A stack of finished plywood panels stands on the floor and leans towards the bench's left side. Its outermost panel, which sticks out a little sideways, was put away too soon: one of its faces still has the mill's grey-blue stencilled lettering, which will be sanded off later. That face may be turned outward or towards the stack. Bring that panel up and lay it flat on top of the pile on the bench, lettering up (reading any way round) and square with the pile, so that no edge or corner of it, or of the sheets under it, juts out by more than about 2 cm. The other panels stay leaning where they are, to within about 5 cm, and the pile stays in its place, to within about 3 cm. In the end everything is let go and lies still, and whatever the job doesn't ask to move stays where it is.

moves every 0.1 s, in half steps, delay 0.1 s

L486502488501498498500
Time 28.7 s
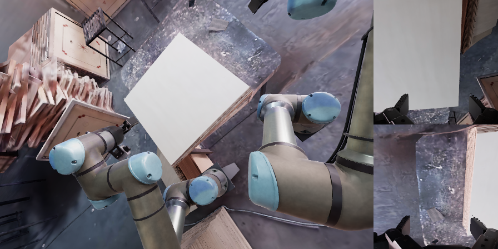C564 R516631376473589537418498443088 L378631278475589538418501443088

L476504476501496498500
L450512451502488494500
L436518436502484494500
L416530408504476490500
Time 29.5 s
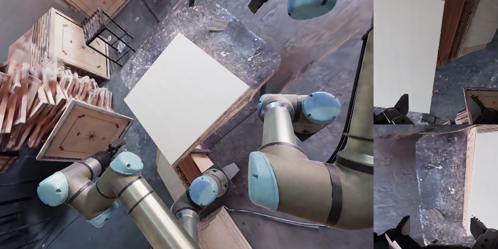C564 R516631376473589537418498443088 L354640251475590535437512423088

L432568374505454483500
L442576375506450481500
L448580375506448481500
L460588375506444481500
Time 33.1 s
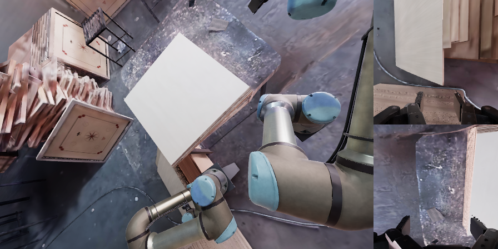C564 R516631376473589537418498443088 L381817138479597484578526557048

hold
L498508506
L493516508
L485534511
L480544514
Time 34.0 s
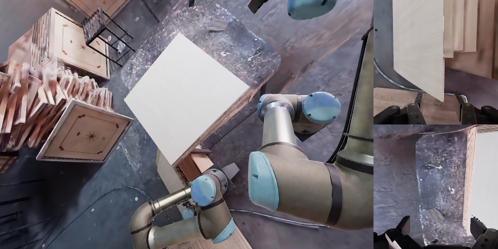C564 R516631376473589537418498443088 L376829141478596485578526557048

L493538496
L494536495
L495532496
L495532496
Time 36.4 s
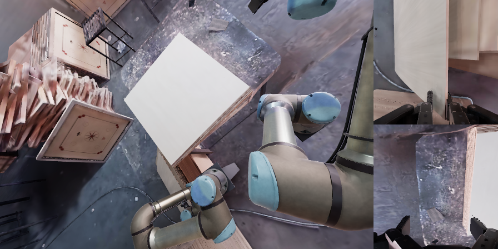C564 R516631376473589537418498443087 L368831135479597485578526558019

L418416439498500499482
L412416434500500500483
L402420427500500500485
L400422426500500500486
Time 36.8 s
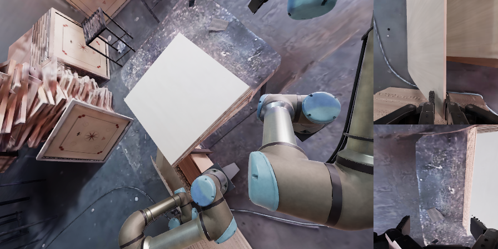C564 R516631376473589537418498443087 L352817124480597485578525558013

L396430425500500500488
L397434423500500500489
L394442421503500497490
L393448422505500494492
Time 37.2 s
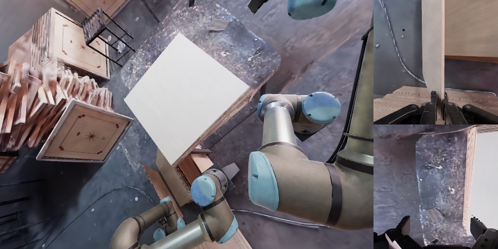C564 R516631376473589537418498443087 L334805110481597485578524558009

L397456423505500494492
L406464431505500494493
L422474443503500497514
L431478451503500497513
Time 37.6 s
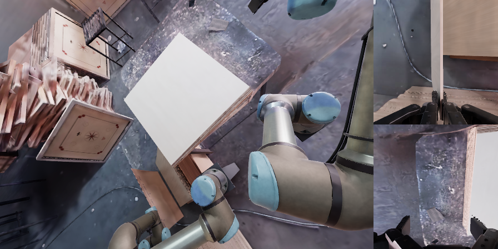C564 R516631376473589537418498443087 L316799097485598488579519559006

L452486464501500498514
L466494473
L480500496
L481502513
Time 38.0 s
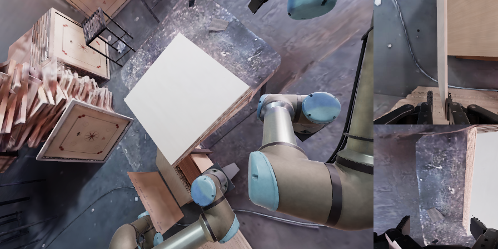C564 R516631376473589537418498443087 L309796092486598489579518559020

L477508536
L466510545
L453520560
L444526570
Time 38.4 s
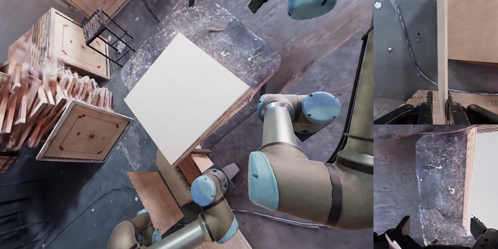C564 R516631376473589537418498443087 L303798099486598489579518559020

L431528585
L426524594
L419514602
L421508606
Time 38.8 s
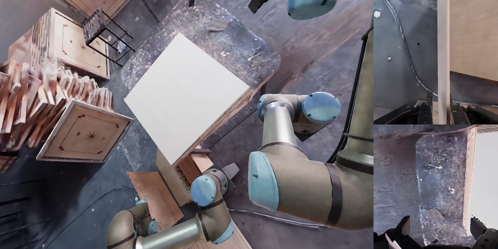C564 R516631376473589537418498443087 L290802116486598489579518559020

L421502609
L422504607
L427502598
L433502592
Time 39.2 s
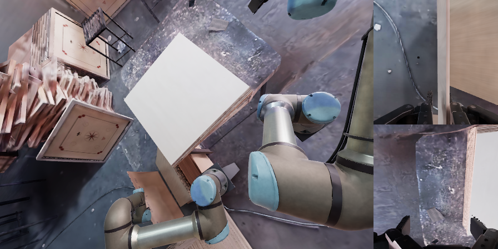C564 R516631376473589537418498443087 L276802135486598489579518559020

L446502577
L453502566
L469502545
L475502534
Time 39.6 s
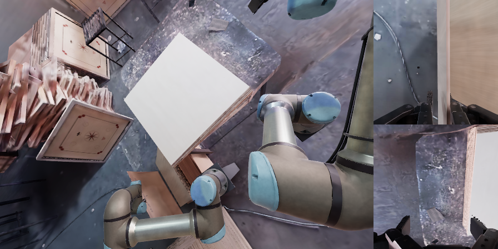C564 R516631376473589537418498443087 L267802147486598489579518559020

L488504516500500500481
L493502508500500500481
L502500501500500500483
hold
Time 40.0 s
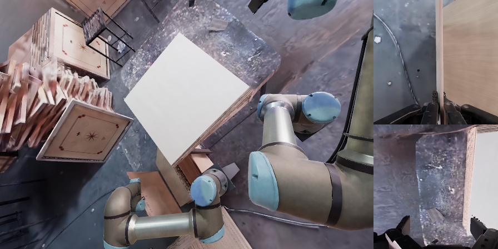C564 R516631376473589537418498443087 L265803149486598489579518559005

L500486500
L500472500
L497446500
L494426500
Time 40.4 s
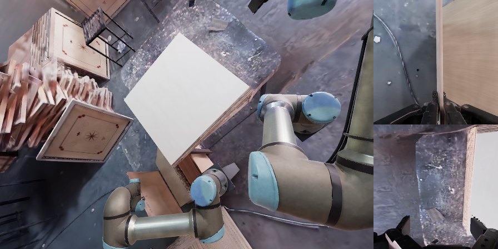C564 R516631376473589537418498443087 L266799150486598489579518559005

L494402500
L496386499
L496386499
L496396499
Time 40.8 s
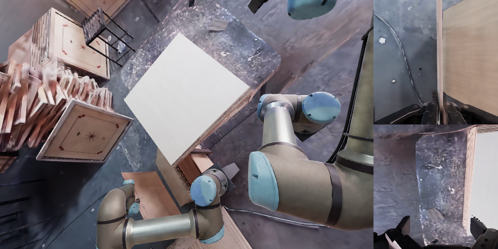C564 R516631376473589537418498443087 L266781150486598489579518559005

L496422499
L496440499
L496470499
L497484500
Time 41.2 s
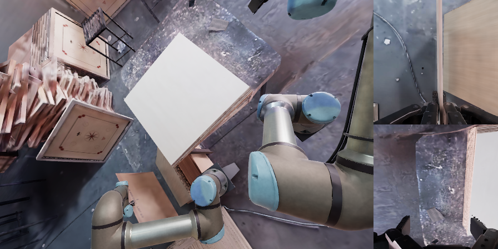C564 R516631376473589537418498443087 L265771150486598489579518559005

L497494500
L497494500
L497494500
L497494500
L498494499
L498496499
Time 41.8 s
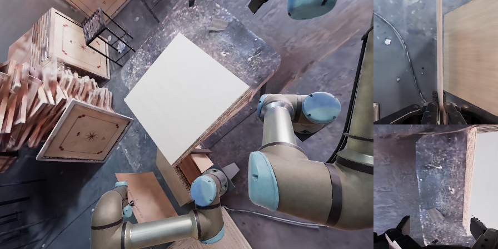C564 R516631376473589537418498443087 L265770150486598489579518559005

hold
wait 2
L498486499
L500474497
L501452498
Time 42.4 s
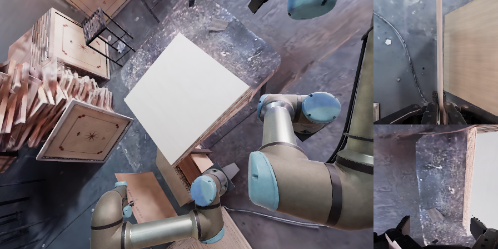C564 R516631376473589537418498443087 L265768150485598489579518559005

L503442497500496500496
L501418498501492498496
L501404498501488496496
L500380500502482494496
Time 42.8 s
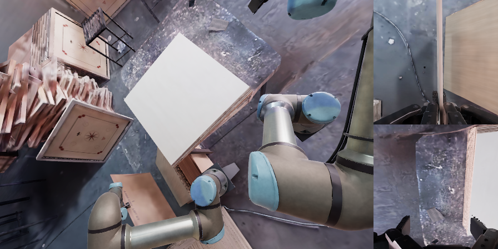C564 R516631376473589537418498443087 L265755149487599489577517562005

L499366502504478495496
L497354503507472495496
L499352504508470494496
L500350503509466492496
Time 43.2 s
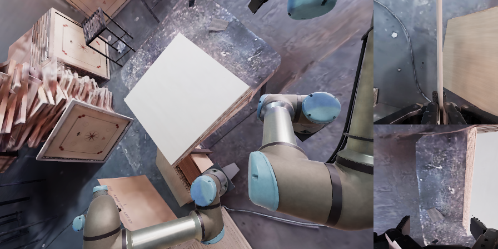C564 R516631376473589537418498443087 L265730150492599491566512574005

L502350504512466492496
L505350507515462492496
L505350510515462492496
L511352512515460492496
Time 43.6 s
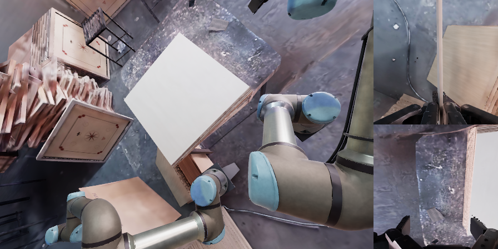C564 R516631376473589537418498443087 L266703151499600498548502588005

L512352513517458493496
L519352514521456494496
L522352514524456494496
L527354515525456495496
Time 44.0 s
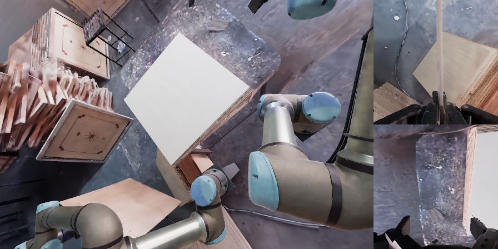C564 R516631376473589537418498443087 L269676154502599510523489597005

L528356517525454495496
L531360519528452498496
L530364521530454499496
L531370525531454504496
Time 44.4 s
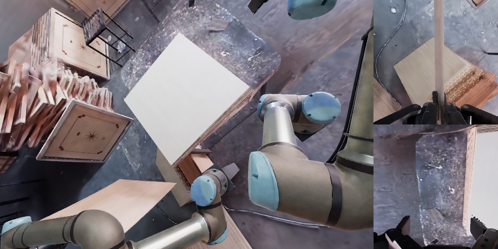C564 R516631376473589537418498443087 L274650157498596528494472596005

L530372529530456505496
L535376536533458508496
L535376542535460509496
L536374547536462513496
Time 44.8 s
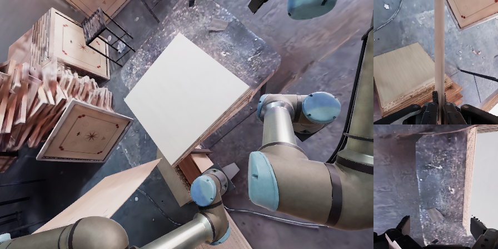C564 R516631376473589537418498443087 L280628163485588544472453584005

L535370552537462516496
L541374562537470519496
L547378573538476520496
L563410592535492517496
